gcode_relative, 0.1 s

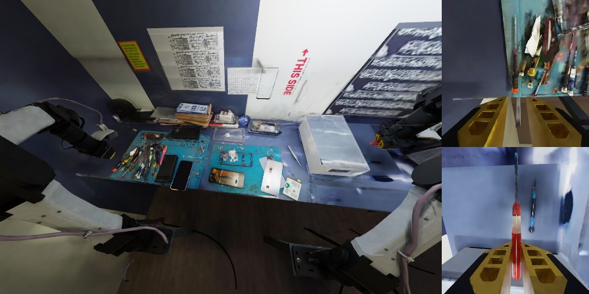R 415 -592 99, 6 -21 -98, -100 1 -7, 9. L 280 562 92, -1 3 -100, -12 -99 -3, 24. Camera 76 5 554, 52 10 -85, 10 -99 -5

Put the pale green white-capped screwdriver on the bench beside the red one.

T1 G91 G1 X1.0 Y-0.6 Z-2.5 A0.1 B0.0 C-0.1 S0.0
T2 G91 G1 X-0.3 Y0.0 Z-0.8 A0.0 B0.0 C0.0 S23.8
